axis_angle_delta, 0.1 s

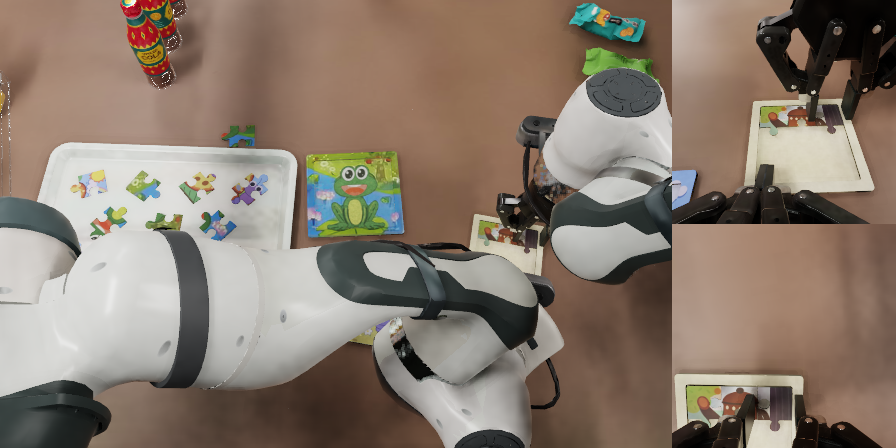R 391 -279 20, -1 -1 -100, -16 -99 1, 34. L 324 -202 20, 76 -15 -64, -20 -98 0, 0. Camera 8 -14 861, 42 3 -91, 4 -100 -1

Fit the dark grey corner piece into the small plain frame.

right position: 0.0 -0.1 0.8; gripper: 4.2
left position: -0.3 0.5 0.1; rotation: 0.58 0.80 0.15 0.8; gripper: 0.0
